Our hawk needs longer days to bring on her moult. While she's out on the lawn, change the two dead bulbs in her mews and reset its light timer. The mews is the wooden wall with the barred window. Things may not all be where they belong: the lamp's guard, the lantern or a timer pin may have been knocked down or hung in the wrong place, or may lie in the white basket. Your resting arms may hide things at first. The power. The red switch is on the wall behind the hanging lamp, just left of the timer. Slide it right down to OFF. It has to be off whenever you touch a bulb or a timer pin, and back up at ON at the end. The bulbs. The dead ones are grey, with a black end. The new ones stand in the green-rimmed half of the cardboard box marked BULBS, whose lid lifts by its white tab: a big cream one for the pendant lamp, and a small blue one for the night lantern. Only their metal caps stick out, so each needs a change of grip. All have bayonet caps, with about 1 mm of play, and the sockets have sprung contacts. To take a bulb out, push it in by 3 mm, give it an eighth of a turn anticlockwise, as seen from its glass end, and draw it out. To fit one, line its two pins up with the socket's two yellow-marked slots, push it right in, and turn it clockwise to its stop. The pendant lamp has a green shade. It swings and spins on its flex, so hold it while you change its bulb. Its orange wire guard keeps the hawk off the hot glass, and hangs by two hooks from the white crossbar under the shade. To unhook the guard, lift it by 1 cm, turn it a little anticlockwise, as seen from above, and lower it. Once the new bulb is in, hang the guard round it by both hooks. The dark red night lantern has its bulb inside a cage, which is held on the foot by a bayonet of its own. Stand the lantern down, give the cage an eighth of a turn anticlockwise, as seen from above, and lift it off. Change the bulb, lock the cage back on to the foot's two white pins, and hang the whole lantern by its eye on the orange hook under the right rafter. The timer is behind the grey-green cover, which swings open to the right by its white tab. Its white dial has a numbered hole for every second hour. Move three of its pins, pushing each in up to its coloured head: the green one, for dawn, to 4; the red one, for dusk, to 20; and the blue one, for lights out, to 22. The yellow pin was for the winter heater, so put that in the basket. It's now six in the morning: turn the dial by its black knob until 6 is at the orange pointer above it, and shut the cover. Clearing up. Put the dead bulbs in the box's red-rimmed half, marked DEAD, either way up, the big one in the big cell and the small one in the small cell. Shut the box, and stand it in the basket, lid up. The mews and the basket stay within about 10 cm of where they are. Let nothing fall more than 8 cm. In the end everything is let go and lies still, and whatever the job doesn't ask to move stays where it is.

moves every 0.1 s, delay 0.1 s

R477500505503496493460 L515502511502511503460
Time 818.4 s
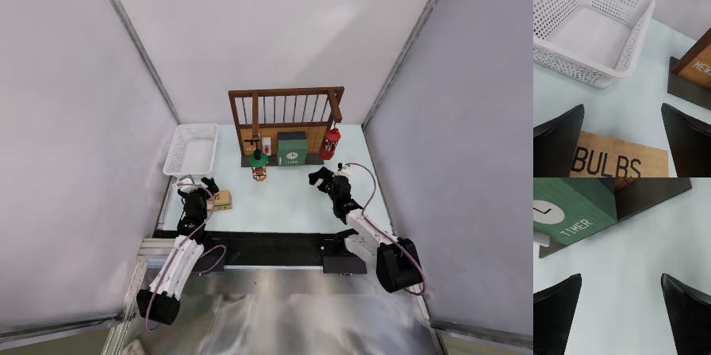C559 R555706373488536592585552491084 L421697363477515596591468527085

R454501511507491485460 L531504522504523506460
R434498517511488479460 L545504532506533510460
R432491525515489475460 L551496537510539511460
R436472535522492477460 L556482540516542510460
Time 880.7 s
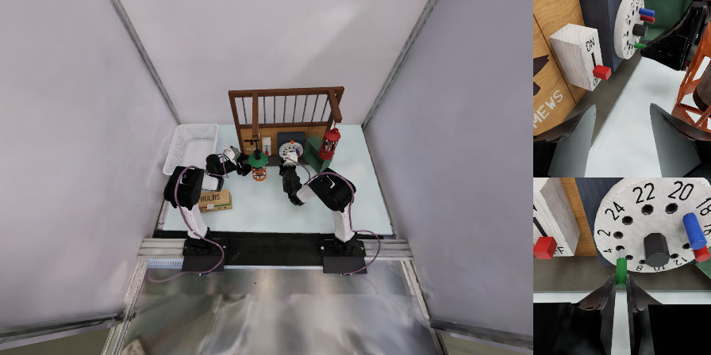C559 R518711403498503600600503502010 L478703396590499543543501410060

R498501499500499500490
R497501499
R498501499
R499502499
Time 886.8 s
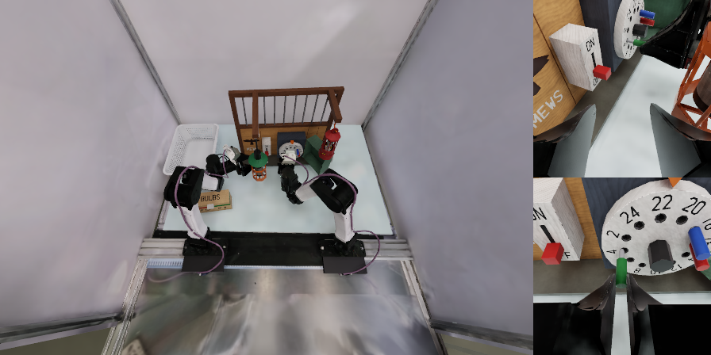C559 R516709403499504600600502501010 L478703396590499543543501410060

R503507497
R502507497
R502506498
R501504499
R501504499
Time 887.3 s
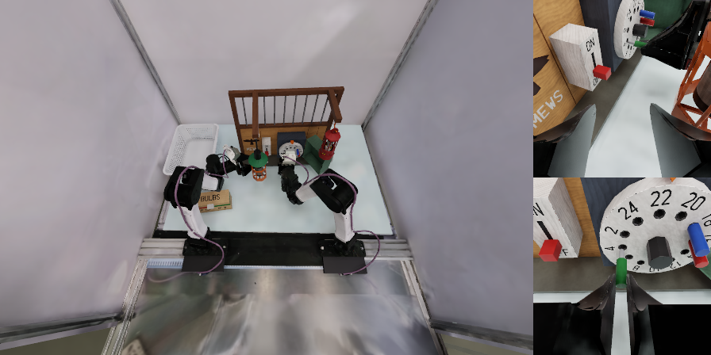C559 R517710403499505600600502501010 L478703396590499543543501410060

R501503499
R500503499
hold
hold
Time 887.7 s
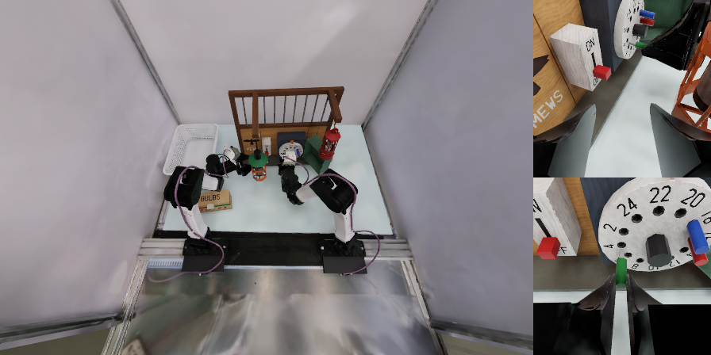C559 R517710402499506600600501501010 L478703396590499543543501410060

hold
R499499501
R499497501
R499497501
R499497501
R499496502
R499495502
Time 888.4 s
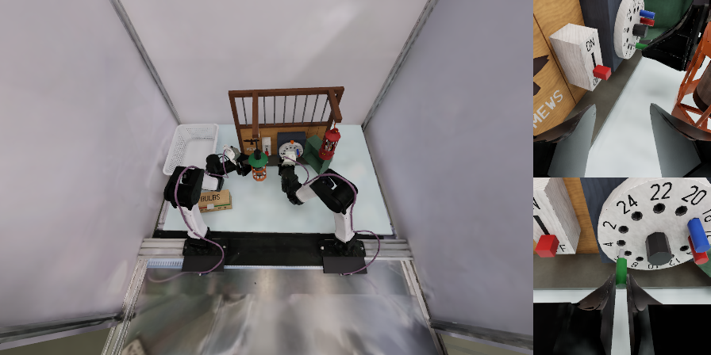C559 R517711402499506600600501501010 L478703396590499543543501410060

R499495502
R499495502
R498494502
R498494502
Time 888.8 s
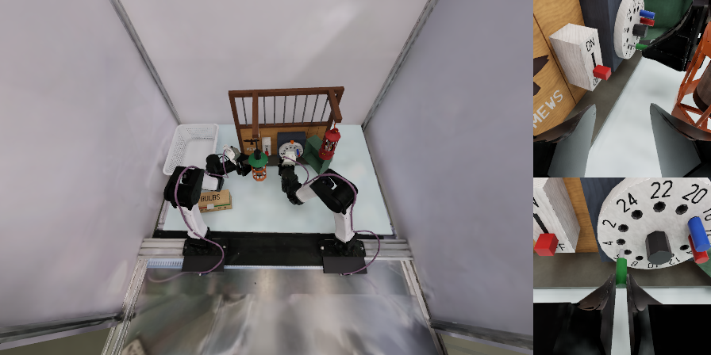C559 R517711402499507600600500501010 L478703396590499543543501410060

R498495502
R498496502
R499497502
R499498501
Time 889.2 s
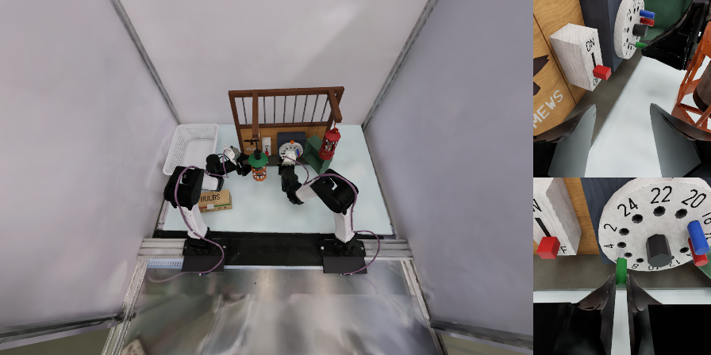C559 R517710403499506600600501501010 L478703396590499543543501410060

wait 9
R500499500
hold
hold
hold
hold
R500499502500501500490
R500499503499502500490
R500499505498503499490
R501501505497504498490
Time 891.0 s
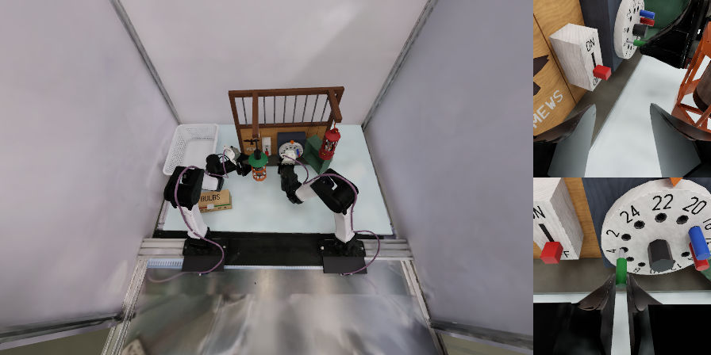C559 R517709403500506600600501500010 L478703396590499543543501410060

R500502503498502499490
R500502502
hold
hold
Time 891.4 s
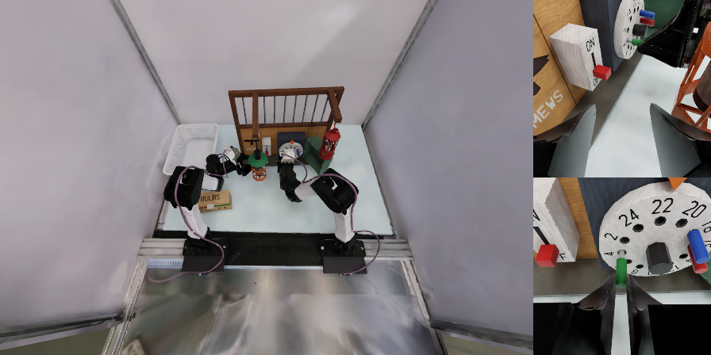C559 R517709404502507600600500498010 L478703396590499543543501410060

hold
R500501503
R499501506
R499501508
R499501510
R499502511
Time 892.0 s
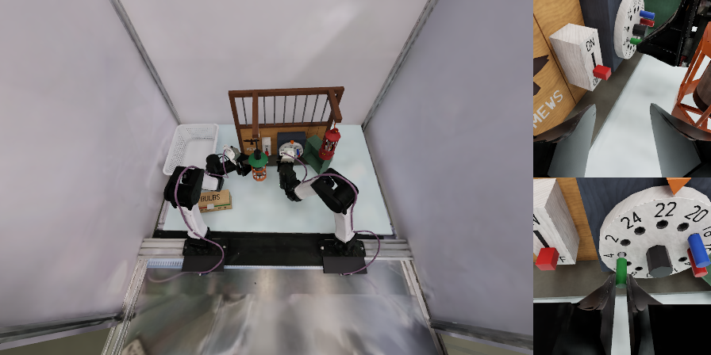C559 R517708405503507600600500497010 L478703396590499543543501410060

R499504510
R500507508
R500510505
R500510505
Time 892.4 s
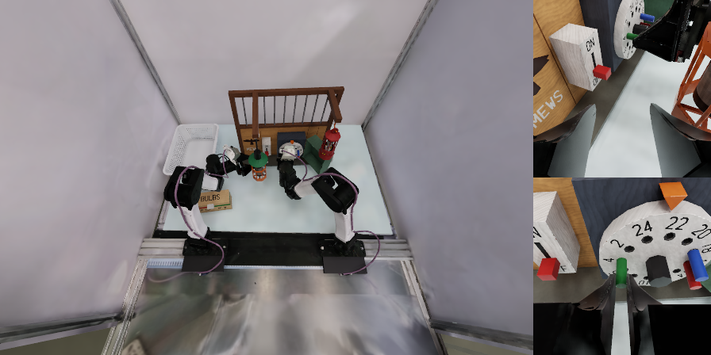C559 R517707407504506600600501496010 L478703396590499543543501410060

R500510505
R499509505
R499509505
R500507505
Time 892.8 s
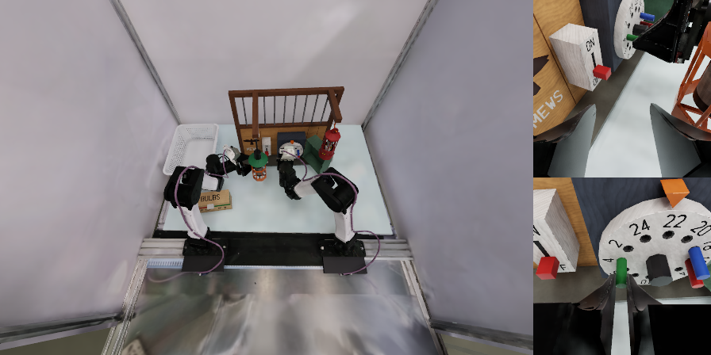C559 R517708407504507600600500496010 L478703396590499543543501410060

R500504504
R500504504
R500504504
R500504504
R500504504
R500503504
R500504504
R500504504
R500504504
R500504504
R500502503
R500501501
R500501501500500500518
R500501501500500500518
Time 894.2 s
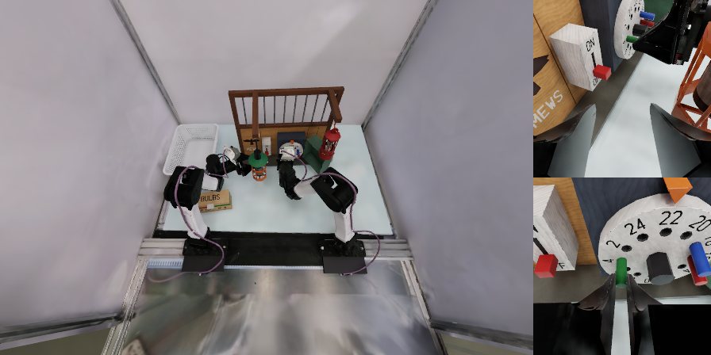C559 R517708407504507600600500496010 L478703396590499543543501410060

R500501501500500500517
R500503499
R501505498
R501505498
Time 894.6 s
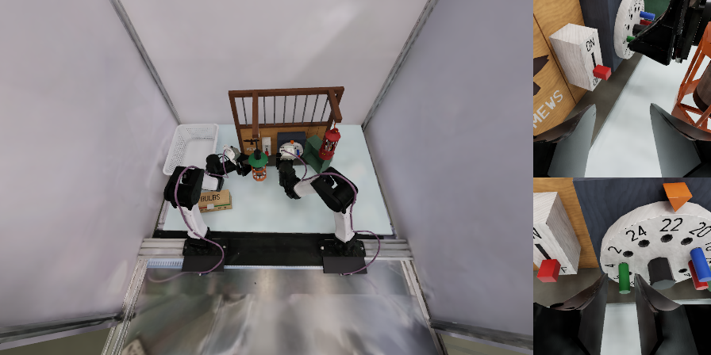C559 R516707408503506600600501497027 L478703396590499543543501410060

R501505498
R501506489
R501506480
R501506471
R503504466
R514490474502500494500
R529477485505499488500
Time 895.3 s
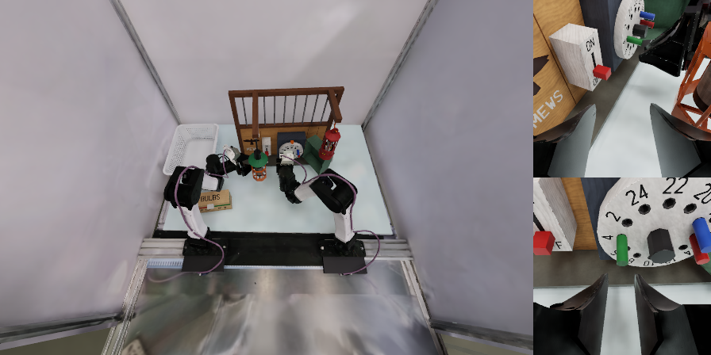C559 R517712401502510599600497498027 L478703396590499543543501410060

R528475494506500489500
R531477499506500486500
R528481499505498484500
R528486497504497483500
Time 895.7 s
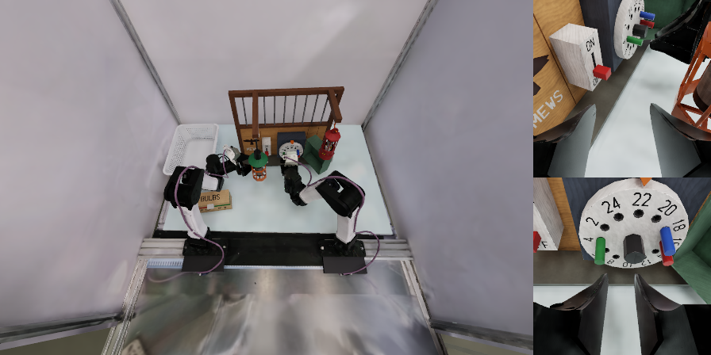C559 R524708400503507600599488498027 L478703396590499543543501410060

R522485497504498486500
R517483499504498489500
R513485499504497490500
R514487498503497490500
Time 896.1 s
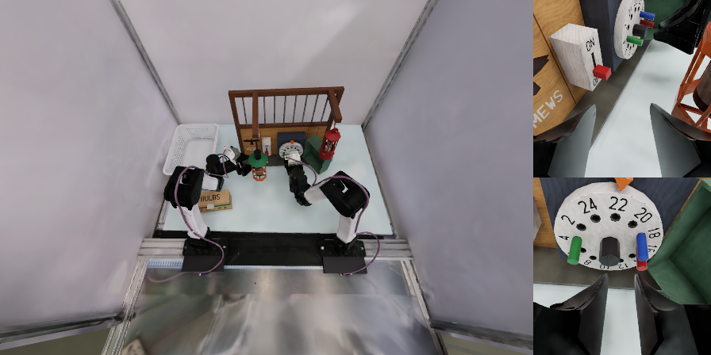C559 R530706400502505600597476499027 L478703396590499543543501410060

R515488498503498491500
R511489498503498493500
R507489500503498495500
R505490502503499496500
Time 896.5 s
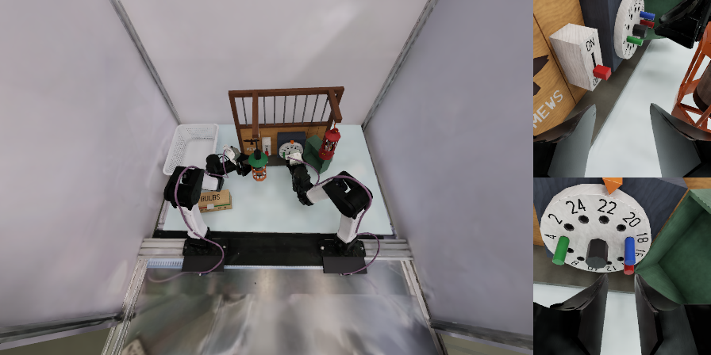C559 R533705401501504600595470500027 L478703396590499543543501410060

R504491504502499497500
R503491503502499498500
R502491502
R501491501
